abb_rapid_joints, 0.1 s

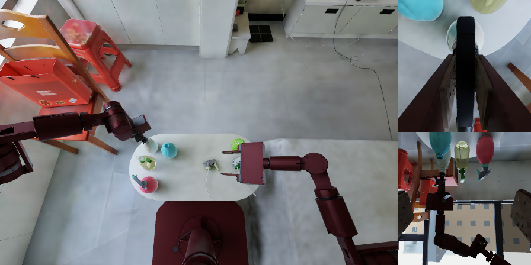R joints 120 -76 -102 -89 71 77 102, 374 -99 352, 9 84 -53, -99 11 -1, 74. L joints 6 69 15 -71 -70 59 93, 535 297 208, -1 0 -100, -45 89 1, 12. Base. Head 0 70. Camera 271 1 977, 34 0 -94, 0 -100 0
T_ROB_R: MoveAbsJ [119.7,-76.2,-101.6,-89.2,71.0,77.1,101.7], vmax, fine, tool0;
T_ROB_R: g_MoveTo 74.0;
T_ROB_L: MoveAbsJ [6.2,69.5,15.0,-71.0,-69.5,59.3,93.1], vmax, fine, tool0;
T_ROB_L: g_MoveTo 12.5;
Set_base [0.0,0.0,0.0];
Set_head [0.0,70.0];

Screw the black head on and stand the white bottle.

T_ROB_L: MoveAbsJ [6.4,69.6,15.1,-70.6,-69.6,59.1,93.3], vmax, fine, tool0;
T_ROB_L: g_MoveTo 0.0;
